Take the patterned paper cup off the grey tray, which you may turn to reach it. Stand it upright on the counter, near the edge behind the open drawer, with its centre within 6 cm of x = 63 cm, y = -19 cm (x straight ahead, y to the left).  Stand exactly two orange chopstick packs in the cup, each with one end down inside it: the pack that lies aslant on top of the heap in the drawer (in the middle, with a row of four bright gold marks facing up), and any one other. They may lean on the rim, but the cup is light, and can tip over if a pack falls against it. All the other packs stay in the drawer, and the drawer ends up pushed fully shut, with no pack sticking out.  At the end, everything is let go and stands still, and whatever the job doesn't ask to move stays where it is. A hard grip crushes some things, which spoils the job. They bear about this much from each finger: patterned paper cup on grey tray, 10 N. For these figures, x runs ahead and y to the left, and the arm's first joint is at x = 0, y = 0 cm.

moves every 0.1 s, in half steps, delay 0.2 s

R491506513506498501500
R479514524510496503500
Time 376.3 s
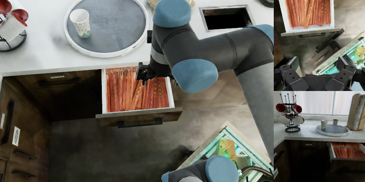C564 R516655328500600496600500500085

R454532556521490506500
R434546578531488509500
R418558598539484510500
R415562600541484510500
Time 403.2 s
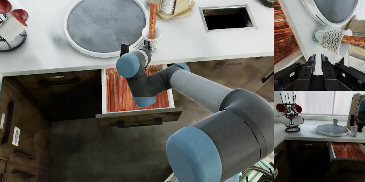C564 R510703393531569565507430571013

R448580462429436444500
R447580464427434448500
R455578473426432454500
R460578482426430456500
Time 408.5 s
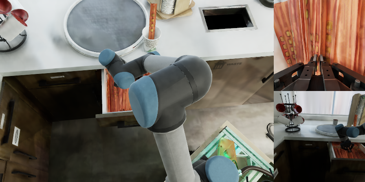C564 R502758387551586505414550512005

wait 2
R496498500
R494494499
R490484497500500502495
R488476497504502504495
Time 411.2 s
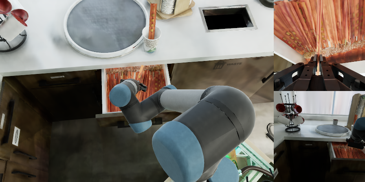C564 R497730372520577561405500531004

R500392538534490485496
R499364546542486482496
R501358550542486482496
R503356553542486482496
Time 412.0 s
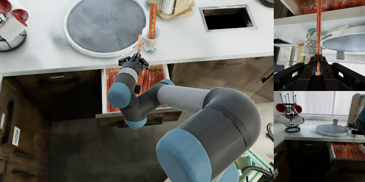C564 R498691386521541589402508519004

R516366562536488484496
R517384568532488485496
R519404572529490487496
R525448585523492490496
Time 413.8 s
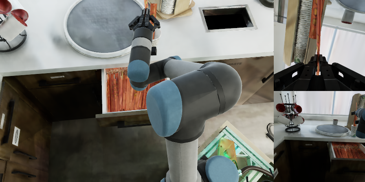C564 R507665419511499599403521511004

R493584505497500494496
R494576503497500494496
R494568501
R494554501
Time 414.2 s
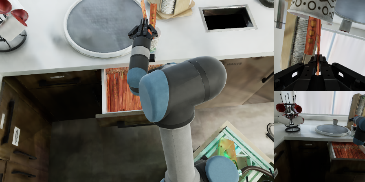C564 R505679420511499599404525511004

R494544501498500498496
R496528502
R498520502
R498510500
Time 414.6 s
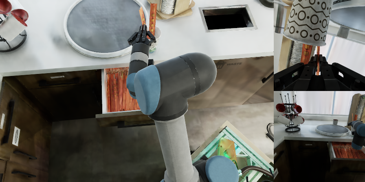C564 R505688420511500599404527511004

R498506500
R500502500500500498514
R500502500500500498514
R500500500500500500514
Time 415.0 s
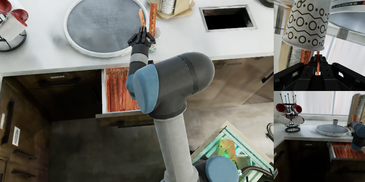C564 R504690420511500599404527511004

R498500500500500500505
hold
hold
hold
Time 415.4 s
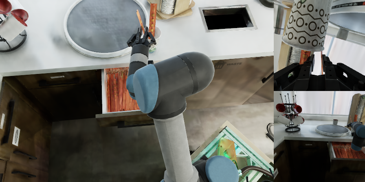C564 R504690420511500599405528511018

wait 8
R499498488
R498496478
R500494446494500501500
R502492422488500503500
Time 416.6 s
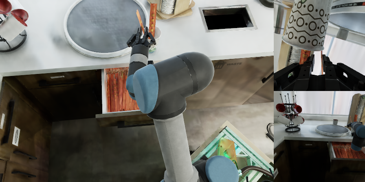C564 R504690419511500599405528511019

R510496386471500507500
R515500373459500508500
R516514361449500511500
R514524363449500511500
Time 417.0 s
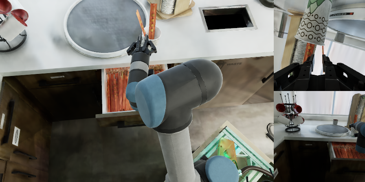C564 R505690404511512599404527508019

R506546366449500511500
R497562369449500511500
R491576370447500511500
R491578370447500511500
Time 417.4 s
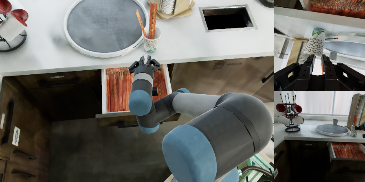C564 R507696380509544589402522499019

R491580370449500511500
R491580370449500511500
R491582368449500511500
R491580368447500511500
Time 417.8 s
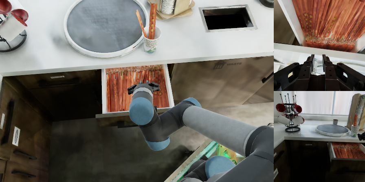C564 R505710356506572569401514493019

R491582370449500511500
R491582374449500509500
R493592397459500508500
R494598421467500505500
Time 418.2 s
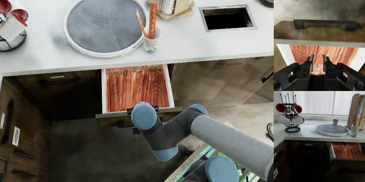C564 R503725333500591542401505490019

R498612458482502502500
R500618482492502501500
R502612498
R502598502
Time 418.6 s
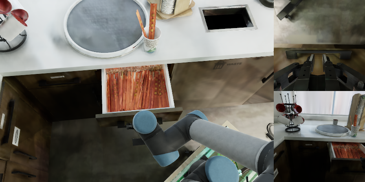C564 R502743321497597525401500490019

R502568504
R502550504
R502522502
R502512498
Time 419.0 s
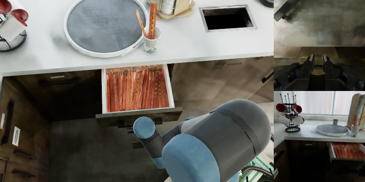C564 R502759322497597525400500490019

R502502496
R502502496
hold
hold
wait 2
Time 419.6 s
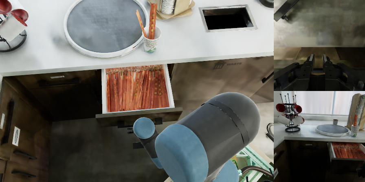C564 R502761322497597525400500490019

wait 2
R499500506
R499500512
R498500518
R498500520
R498500522
R498500524
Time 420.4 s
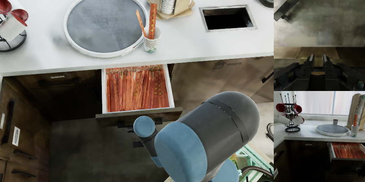C564 R502761324497597525400500490019

R495500532
R494500540
R492500556
R493500566
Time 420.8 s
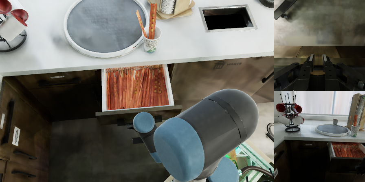C564 R501761329497597525400500490019

R491500584
R491500592
R489500603
R489500605
